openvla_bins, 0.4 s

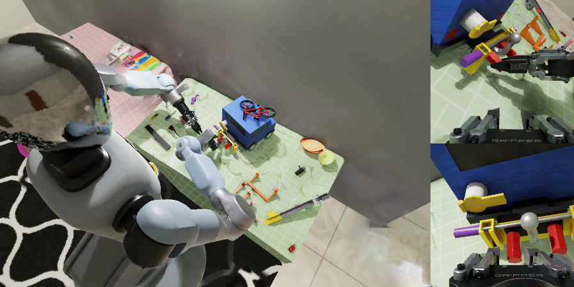R 20 -21 1296, 43 -12 89, 60 78 -19, 31. L -79 -59 1299, 58 81 10, -33 35 -88, 27. Camera 1122, 0 -55 -84

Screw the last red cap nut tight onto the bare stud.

128 129 128 121 132 126 80 128 128 128 128 128 128 66
